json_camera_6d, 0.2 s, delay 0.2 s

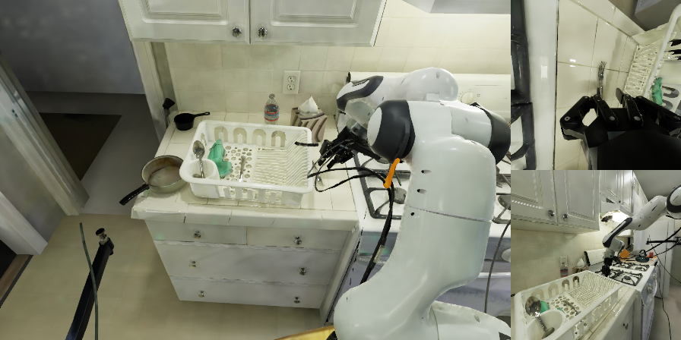R 260 -21 1113, -50 67 56, -86 -28 -43, 42. Camera 837, 0 -71 -71
{"arm": {"position": [0.260, -0.021, 1.113], "rotation": [0.136, 0.691, -0.710, -0.858, -0.276, -0.433], "gripper": 0.042}}

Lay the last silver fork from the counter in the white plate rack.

{"arm": {"position": [0.269, -0.035, 1.116], "rotation": [0.163, 0.697, -0.698, -0.853, -0.255, -0.454], "gripper": 0.042}}
